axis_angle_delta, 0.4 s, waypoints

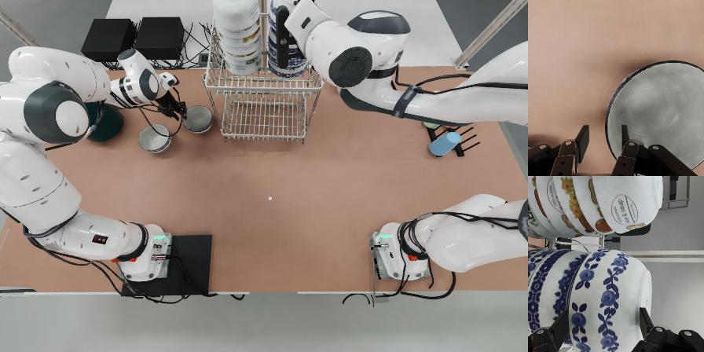R 575 -75 542, 93 17 -34, 33 6 94, 76. L 590 446 80, -2 -15 -99, 2 -99 15, 40. Camera -55 18 936, 36 1 -93, -1 -100 -2

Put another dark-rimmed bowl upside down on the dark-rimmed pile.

right position: -0.6 -0.1 -2.0; rotation: 0.06 0.36 0.93 0.5; gripper: 3.7
left position: 1.0 -0.5 -1.1; rotation: -0.58 -0.81 -0.09 1.5; gripper: 4.0
